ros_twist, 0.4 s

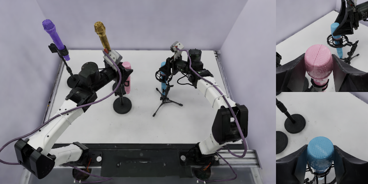R 431 -126 237, 61 72 -33, 73 -67 -12, 45. L 324 62 362, 69 -72 -6, -72 -70 0, 45. Camera -162 14 960, 51 0 -86, 0 -100 0

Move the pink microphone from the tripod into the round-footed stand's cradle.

right_twist: {linear: {x: -0.005, y: -0.003, z: -0.027}, angular: {x: 0.00, y: 0.01, z: 0.00}}
right_gripper: {position: 0.000}
left_twist: {linear: {x: 0.000, y: 0.003, z: -0.026}, angular: {x: 0.00, y: 0.00, z: 0.00}}
left_gripper: {position: 0.000}
